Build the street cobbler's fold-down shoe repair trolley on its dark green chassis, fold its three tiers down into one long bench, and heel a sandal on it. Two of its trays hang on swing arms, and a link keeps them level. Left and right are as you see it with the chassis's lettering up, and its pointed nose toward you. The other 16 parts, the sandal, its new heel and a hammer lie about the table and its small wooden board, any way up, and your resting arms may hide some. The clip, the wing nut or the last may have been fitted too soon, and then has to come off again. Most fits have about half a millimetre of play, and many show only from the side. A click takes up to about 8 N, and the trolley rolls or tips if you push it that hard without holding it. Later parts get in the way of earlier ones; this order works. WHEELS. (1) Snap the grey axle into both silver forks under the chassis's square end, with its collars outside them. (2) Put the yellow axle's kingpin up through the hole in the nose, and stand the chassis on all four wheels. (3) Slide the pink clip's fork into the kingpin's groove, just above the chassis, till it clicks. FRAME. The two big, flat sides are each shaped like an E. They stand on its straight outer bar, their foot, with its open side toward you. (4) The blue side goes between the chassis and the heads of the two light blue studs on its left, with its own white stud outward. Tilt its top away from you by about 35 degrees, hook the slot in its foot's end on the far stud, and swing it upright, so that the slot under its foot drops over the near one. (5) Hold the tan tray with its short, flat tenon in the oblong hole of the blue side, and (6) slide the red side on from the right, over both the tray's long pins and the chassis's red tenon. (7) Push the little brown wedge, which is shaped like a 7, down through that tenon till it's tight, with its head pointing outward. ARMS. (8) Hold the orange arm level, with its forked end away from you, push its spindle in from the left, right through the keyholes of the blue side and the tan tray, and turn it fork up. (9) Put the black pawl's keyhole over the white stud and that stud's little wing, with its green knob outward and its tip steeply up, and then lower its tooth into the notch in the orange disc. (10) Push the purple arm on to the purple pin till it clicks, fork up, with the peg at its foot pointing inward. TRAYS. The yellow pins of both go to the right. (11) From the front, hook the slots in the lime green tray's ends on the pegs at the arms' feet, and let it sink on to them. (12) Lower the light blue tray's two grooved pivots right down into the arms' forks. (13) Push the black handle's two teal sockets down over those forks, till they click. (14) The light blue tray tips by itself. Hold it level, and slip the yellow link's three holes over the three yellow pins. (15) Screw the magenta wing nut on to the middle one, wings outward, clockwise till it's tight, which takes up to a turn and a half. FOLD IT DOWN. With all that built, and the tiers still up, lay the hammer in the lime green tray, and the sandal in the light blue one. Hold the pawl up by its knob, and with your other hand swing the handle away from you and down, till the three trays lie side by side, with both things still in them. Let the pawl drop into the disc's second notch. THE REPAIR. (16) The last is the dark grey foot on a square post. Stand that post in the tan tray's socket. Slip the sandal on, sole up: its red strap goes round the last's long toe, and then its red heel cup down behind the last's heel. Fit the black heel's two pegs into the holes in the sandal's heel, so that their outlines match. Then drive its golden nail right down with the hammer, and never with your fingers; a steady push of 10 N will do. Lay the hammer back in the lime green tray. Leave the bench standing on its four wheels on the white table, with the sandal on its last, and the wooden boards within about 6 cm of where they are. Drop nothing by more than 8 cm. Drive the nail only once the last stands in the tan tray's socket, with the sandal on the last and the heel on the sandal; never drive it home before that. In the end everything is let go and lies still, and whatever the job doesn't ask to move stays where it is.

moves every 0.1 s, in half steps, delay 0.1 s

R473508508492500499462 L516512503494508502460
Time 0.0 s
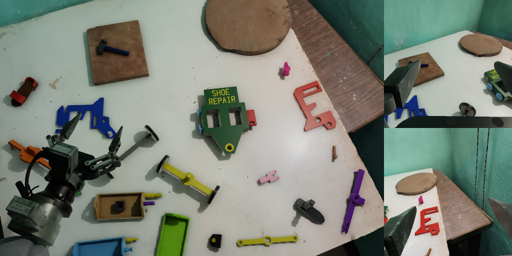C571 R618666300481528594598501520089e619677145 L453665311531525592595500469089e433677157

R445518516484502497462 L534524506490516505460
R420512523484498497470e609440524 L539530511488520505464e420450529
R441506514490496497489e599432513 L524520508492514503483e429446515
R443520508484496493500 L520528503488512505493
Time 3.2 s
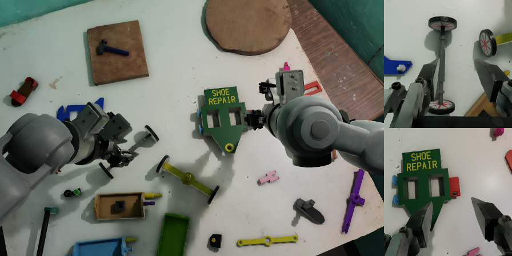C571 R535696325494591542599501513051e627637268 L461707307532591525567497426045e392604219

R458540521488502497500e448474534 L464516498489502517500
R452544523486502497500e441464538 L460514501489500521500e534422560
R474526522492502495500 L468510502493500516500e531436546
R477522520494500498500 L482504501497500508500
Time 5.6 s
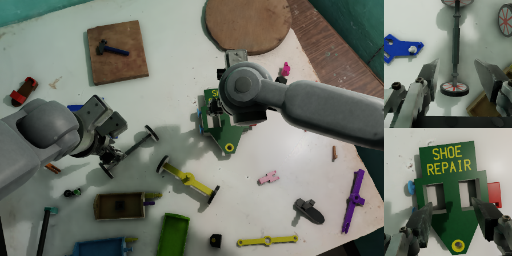C571 R518712333498597526599499511051e604624280 L453711307519597518567500426045e407575236

R502524506500500500491
R501546510500500502491
R504554506498500500494
R504546502
R500534502
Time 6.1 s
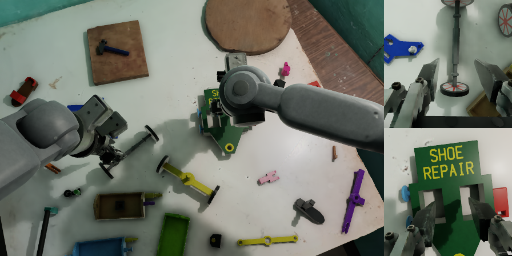C571 R519719335498596527599499511043e603628280 L453710307519597518567500426045e407575236

R502528502
R500524502
R500520502
R500518500
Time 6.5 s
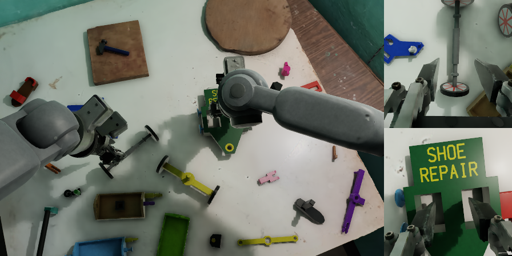C571 R518723336498596526599499511043e602630280 L453710307519597518567500426045e407575236

R502518502
R502518502
R500518500
R500512498498500500460
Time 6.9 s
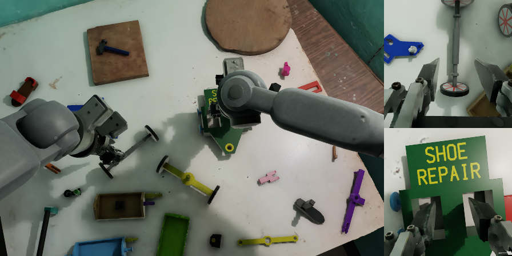C571 R518726337498596526599499511043e601631280 L453710307519597518567500426045e407575236

R500506496498500500460
R500502498500500500468
R500502498500500500475
R500502498500500500475
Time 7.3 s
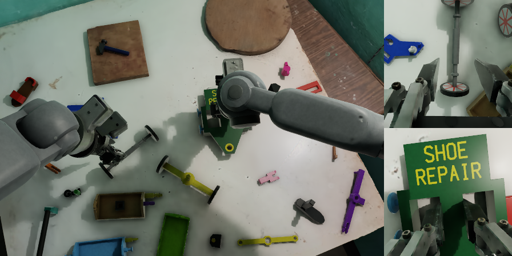C571 R519727337498597526599499511026e600632280 L453710307519597518567500426045e407575236

R500502496500500500475
hold
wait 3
L508526505500502500484
L513544509500502500484
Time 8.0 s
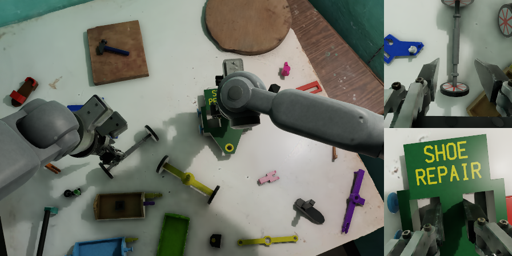C571 R519727337498596526599499511026e600632280 L454711307519596518567501426043e407575237

L512550505498500500488
L508538507e525502544
L506532506e525498540
L500526504
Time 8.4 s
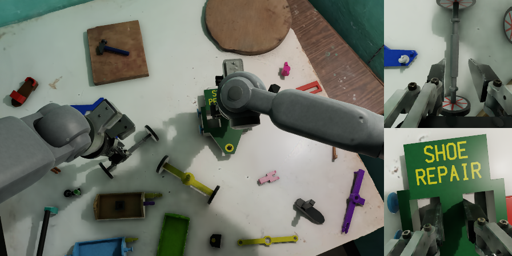C571 R518727337498596526599499511026e600632280 L456719308520596518567500425029e410578245

L500524502
L504518504
L504516504
L502508502
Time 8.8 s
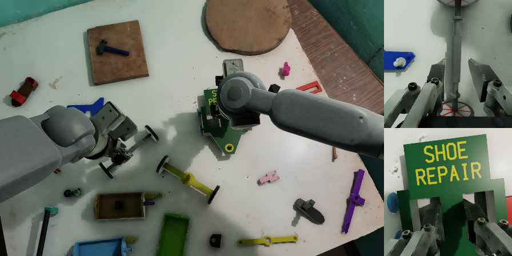C571 R518727337498596526599499511026e600632280 L457723309519597517567500425029e412579248

L500508504
L502512504e511500515
L502514504e511502517
L498508500498500500471
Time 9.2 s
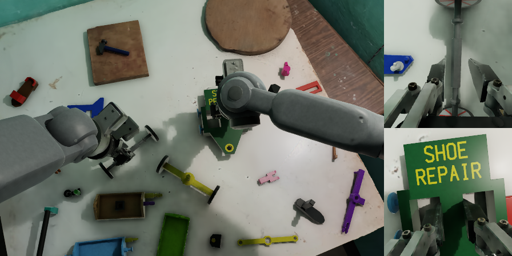C571 R518727337498596526599499511026e600632280 L457725309520596518567500425029e413580250

L496504500500500500471
L498502502500500500481
L500502500500500500489
L500502500500500500489
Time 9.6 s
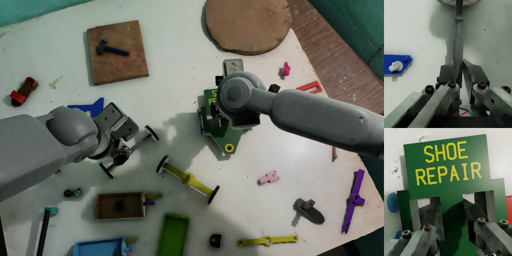C571 R518727337498596526599499511026e600632280 L457726309520597517567500425012e413580251

L500502500500500500489
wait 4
R500490500 L500490500
R500480500 L500480500
R514456499 L520464507500506500490
R528434500502498500490 L539454515500512500490
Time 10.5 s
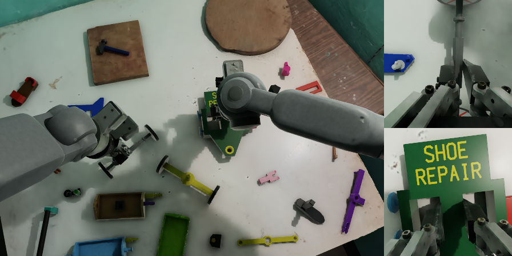C571 R519727335498597524599499511026e602631280 L457724309519597517566500425012e414579251

R546432505 L560466524502518500490
R556444504506498502490 L568486527502520500490
R562458496 L571500523500522498490
R538468503 L543500515500514498490
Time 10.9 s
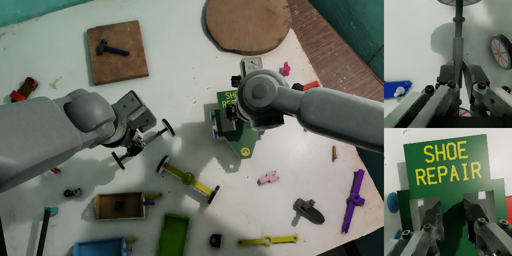C571 R529719332498597524599499513026e612627278 L469719313521597514556500417012e420576255

R536466502504498502490 L543498517500512500490
R546460497 L557500522500518500490
R564456498504498500490 L574498527502522500490
R538464505 L543498519502512500490
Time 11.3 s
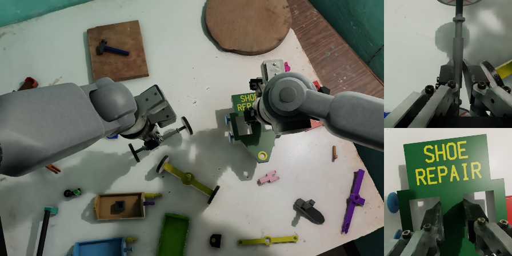C571 R539716328497597523599499514026e622624274 L480719316523597512546500411012e427576262

R536466502 L545498517500514500490
R548462497504498502490e548460473 L557500522500518500490
R564458498e559456464 L574498527500522500490
R544466507506498500490 L543498519500512500490
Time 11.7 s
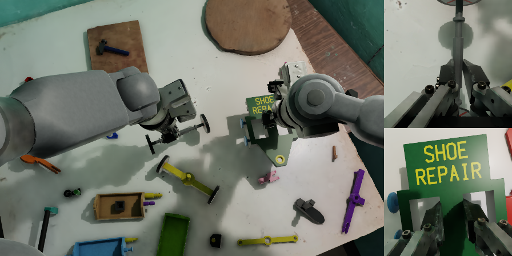C571 R548712325496597523599500516026e631620269 L491719320524597509536499407012e434577268

R540468503 L543500521502512500490
R550464495 L557502522502518500490
R564460496506498500490 L573500523500522498490
R540468503e530466474 L543498519500512498490
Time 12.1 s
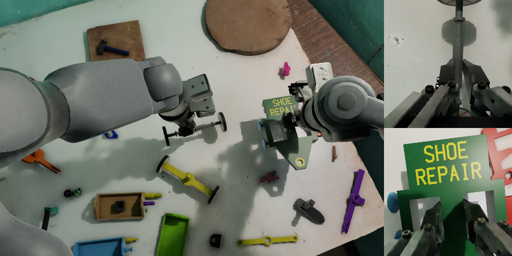C571 R558708322496597523598500518026e639616263 L501719323525597506524500403012e442578274

R532472504e521466479 L515508513
R534470504 L504518506
R540470505 L506520502
R530474506504500500490 L506516502500502500490
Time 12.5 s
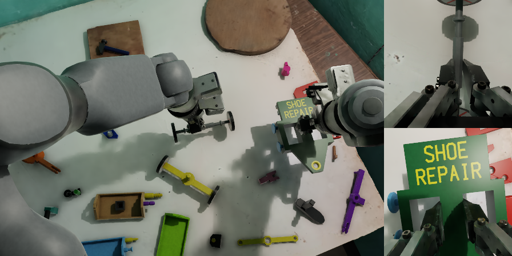C571 R564706320496597524598500519026e645612257 L505721325526596505521499402012e446580276

R524476508 L506510504
R519476511e509468487 L504508504
R515478511e505464490 L504506504e494512504
R515476513506498498490 L504506502e494512502
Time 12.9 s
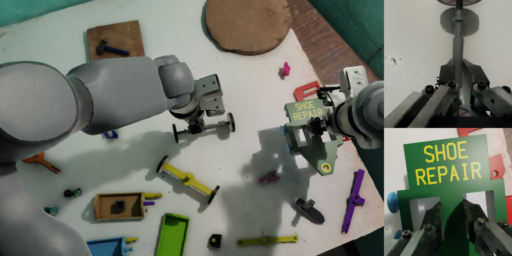C571 R570704318495597523598500519026e648610253 L506724325526596505520499402012e447583278

R511480513 L504508502
R503484514 L502512504
R501484516e494472502 L500512504
R499484516e494472504 L502506502
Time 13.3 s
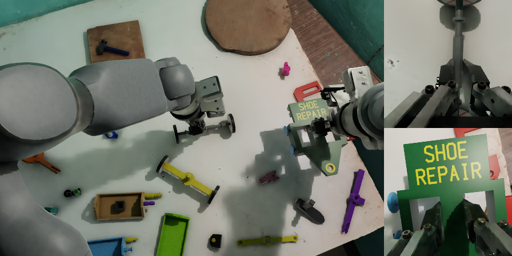C571 R571704318495597524598500520026e649607252 L506726325526596505521499402012e446585278

R503482518 L502504500
R501484516
R499488512 L502504500
R501492508 L502504500
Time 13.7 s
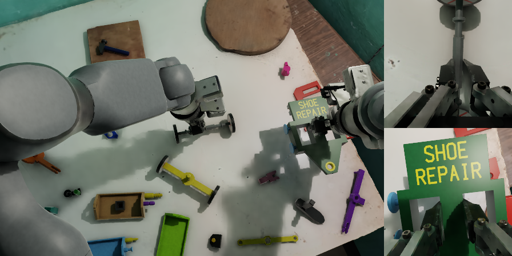C571 R571703319495597525598499520026e649605253 L506726325526596505521499402012e446585278

R502496506 L502504500
L502504500
L502504500
hold
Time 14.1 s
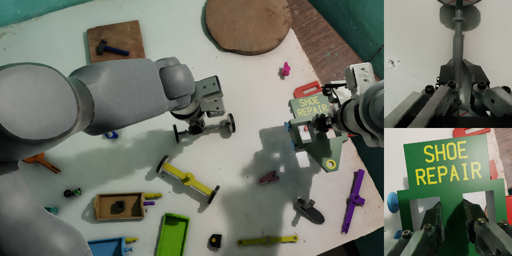C571 R571702320496597526598499520026e649604252 L506726325526596505521499402012e446585278

L502504500
L502504500
L502504500
L502504500
L500502500
L500500500
L500500500500500500517
L500500500500500500517
L500500500500500500515
L500500500500500500506
hold
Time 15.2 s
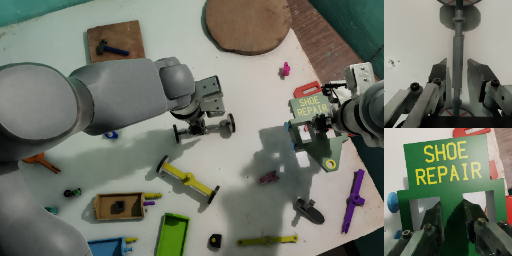C571 R571702320495597526598499520026e649604253 L506726325526596505521499402027e446585278

hold
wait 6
L496488500
L492474499
L480448495500504498500
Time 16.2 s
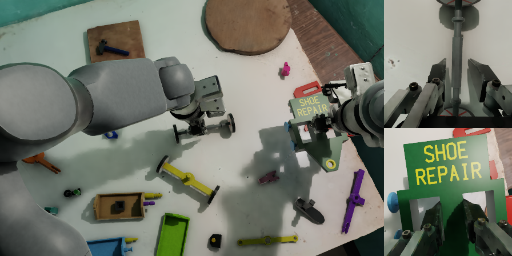C571 R571702320496597526598499520026e649604253 L506726325526596505521499402028e446584278

L471432488498508498500
L465450478496518494516
L466476470497528492516
L459494461493530491512
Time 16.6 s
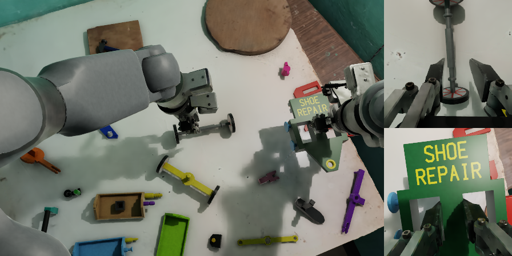C571 R571702320496597526598499520026e649604253 L501715322530595500510497400036e440578272

L460492463493530489500e463508483
L458492469495528490500e463512483
L460494469495528490500
L462494467493530489500
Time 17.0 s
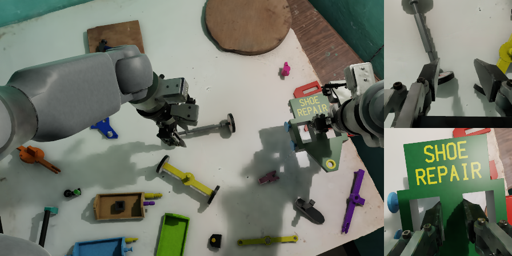C571 R571702320496597526598499520026e649604253 L494714314535593490489493401043e434578269

L460494469493530491500
L462496471495528492500
L470496476497522492500
L475498480496516494500
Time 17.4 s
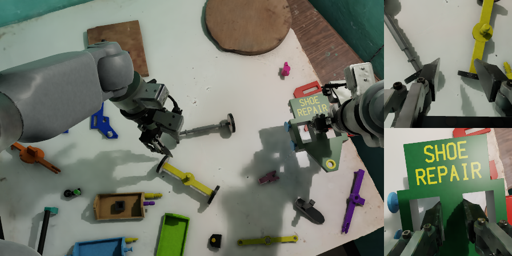C571 R571702320496597526598499520026e649604253 L486712306538589476464490407043e430581267

L485500491498510498500
L486500493498508498500
L487498489498510498500
L485498489498510498500
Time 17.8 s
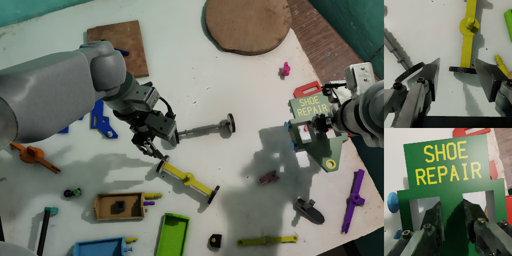C571 R571702320496597526598499520026e649604253 L483712304538588471456490411043e428582267

L487498489498508498500
L487500491498508498500
L487500491496508498500
L488500493498506498500e488512497
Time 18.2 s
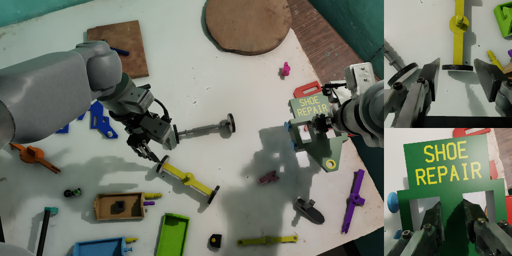C571 R571702320496597526598499520026e649604253 L481711301538587467450489414043e427583267

L494498500e486510495
hold
hold
hold
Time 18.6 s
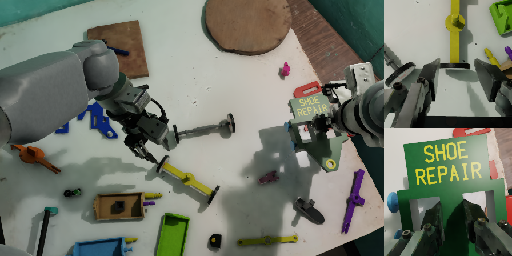C571 R571702320496597526598499520026e649604253 L480711301538586466448490415043e426584266

hold
L509524491496500500489
L519542483494500502489
L519542481494500502491
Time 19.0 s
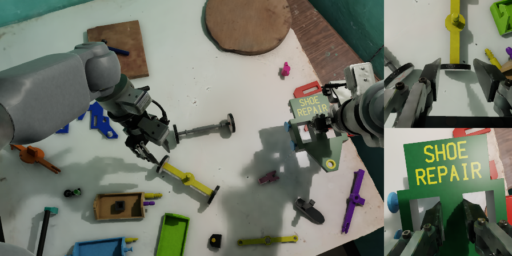C571 R571702320496597526598499520026e649604253 L480714300538586465448488415039e427585267

L517532487
L513528491
L513524491
L511516493
